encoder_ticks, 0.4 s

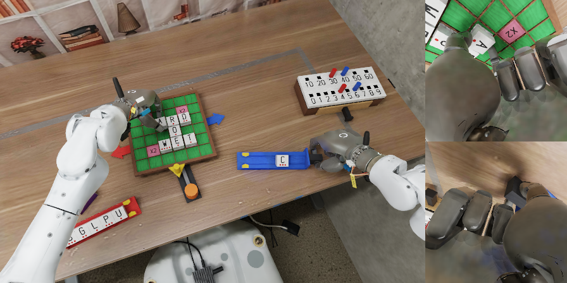R joints -107 -48 21 -126 -40 -14 23, 368 -375 21, 1 0 -100, -93 36 -1, 16, tips -58 -150 228, -57 -175 229, -30 -138 133, -6 -138 135, 8 -150 123. L joints 20 24 48 -83 44 9 -35, 617 10 56, -13 -10 -99, 99 -8 -12, 32, tips -65 144 220, -66 188 222, -35 150 122, -17 156 123, 5 158 114. Camera 173 11 783, 41 -15 -90, -35 -94 0
834,1500,2282,611,1598,1889,2314,16,-58,-150,228,-57,-175,229,-30,-138,133,-6,-138,135,8,-150,123,2278,2324,2591,1104,2545,2147,1649,32,-65,144,220,-66,188,222,-35,150,122,-17,156,123,5,158,114

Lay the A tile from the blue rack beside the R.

834,1500,2282,611,1598,1889,2314,11,-58,-150,228,-57,-175,229,-30,-138,133,-6,-138,135,8,-150,123,2282,2328,2588,1103,2548,2149,1656,42,-67,141,221,-67,191,222,-35,150,122,-17,156,123,5,158,114
